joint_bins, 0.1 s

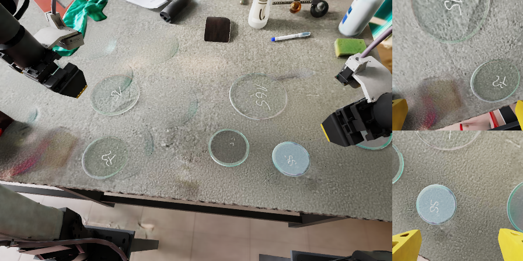R joints 2 72 65 -63 -11 -27, 270 -237 169, 32 20 -92, 52 -85 -1, 67. L joints 15 98 93 -82 5 39, 311 352 176, 7 -7 -99, -39 -92 3, 94. Camera 30 8 556, 45 9 -89, 11 -99 -4

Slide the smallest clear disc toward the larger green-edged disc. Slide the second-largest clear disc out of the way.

134 131 122 135 127 123 181 127 135 128 131 123 134 255
